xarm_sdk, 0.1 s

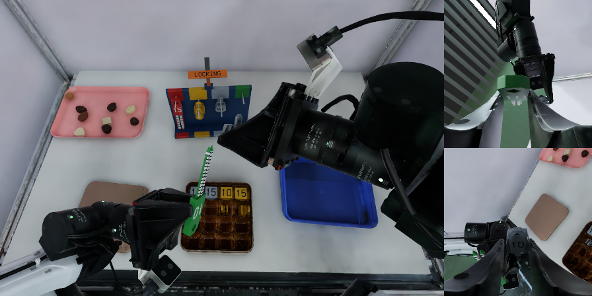R 222 -38 432, 54 81 -23, 49 -52 -70, 22. L 129 21 379, -21 -91 35, 61 -41 -68, 26. Camera 27 -23 737, 49 1 -87, 1 -100 0
right.set_servo_cartesian([222.1, -38.0, 431.8, -108.6, -42.6, -20.7])
right.set_gripper_position(213)
left.set_servo_cartesian([129.3, 21.2, 378.8, -62.4, 40.1, -174.6])
left.set_gripper_position(242)

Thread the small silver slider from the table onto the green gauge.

right.set_servo_cartesian([212.3, -29.0, 473.1, -94.7, -46.8, -29.4])
right.set_gripper_position(0)
left.set_servo_cartesian([129.3, 21.2, 378.9, -62.2, 40.3, -174.5])
left.set_gripper_position(0)
